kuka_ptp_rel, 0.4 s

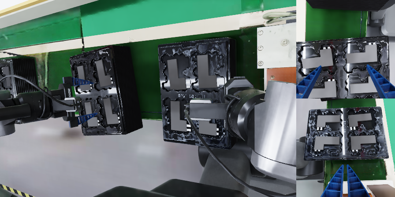R joints -38 -59 51 -138 117 -67 78, 217 -39 175, 0 50 -87, 100 -1 0, 7. L joints 55 154 -21 -104 42 -43 85, 214 425 170, 2 -33 -94, -100 -7 1, 101. Camera 304 -195 781, -12 53 -84, -6 -85 -53

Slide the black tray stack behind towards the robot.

R: GRIP(5.7)
L: PTP_REL {A1 1.90, A2 -0.67, A3 -0.85, A4 3.86, A5 -0.63, A6 -1.69, A7 -0.59}
